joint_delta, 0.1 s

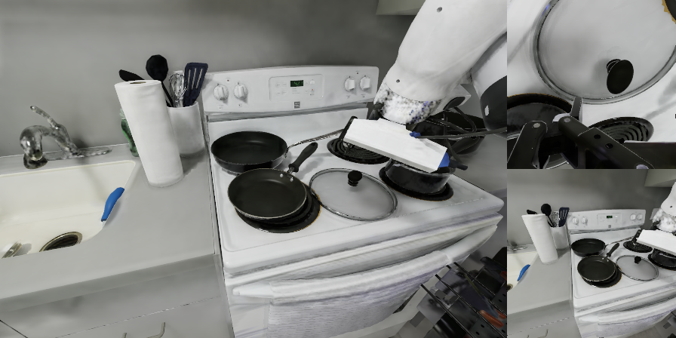R joints 1 -19 26 -148 -27 138 109, 444 138 123, 33 -30 -89, 88 45 18, 89. Camera 202 581 373, 74 -40 -53, -49 -87 -2

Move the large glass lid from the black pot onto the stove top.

done
